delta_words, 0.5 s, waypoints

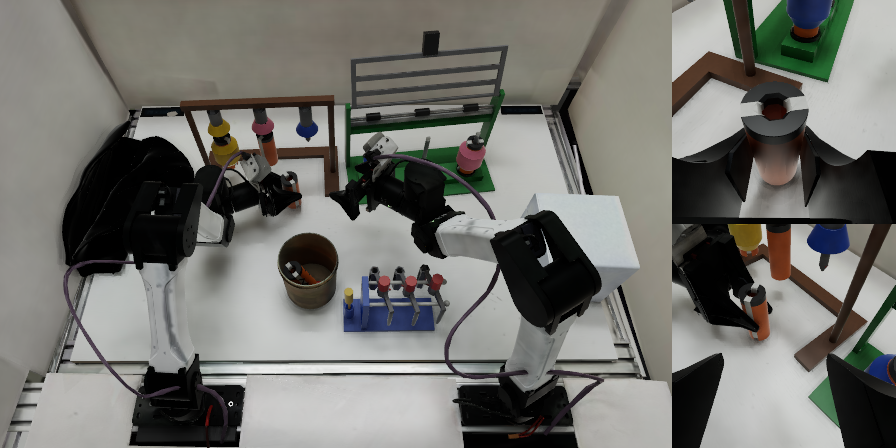R 10 792 590, -79 11 61, 61 0 79, 84. L -114 893 645, 90 4 43, 43 -1 -90, 37. Camera 954, -1 85 52, 100 2 0

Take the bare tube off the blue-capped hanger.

R right 0 L left 3 down 6 away 6 tipaway 1 close 37
